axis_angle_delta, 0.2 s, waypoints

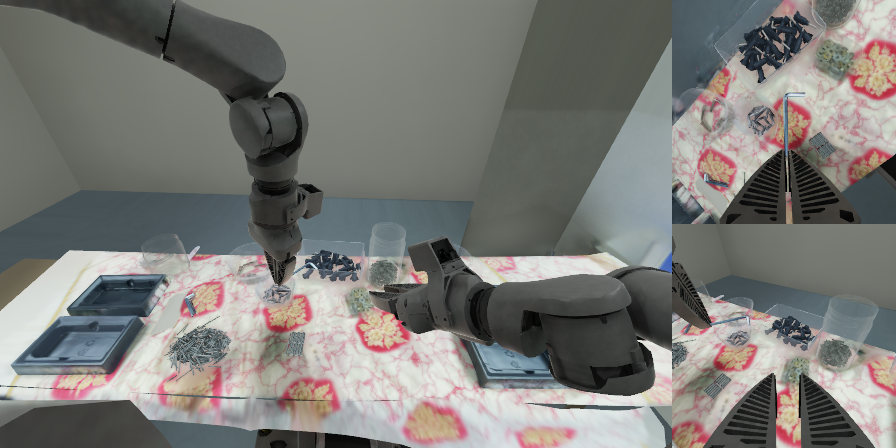R 147 -71 143, 69 37 -62, 45 -89 -2, 29. L 188 139 144, 15 10 -98, -68 -72 -17, 3. Base. Camera -233 26 557, 84 -1 -54, -1 -100 0

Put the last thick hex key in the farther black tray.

right position: 1.1 3.0 0.2; rotation: 0.08 -0.64 0.76 2.9; gripper: 3.1
left position: -0.4 -3.0 -0.1; rotation: 0.13 -0.02 -0.99 8.2; gripper: 0.0
base: 0.0 0.0 0.0
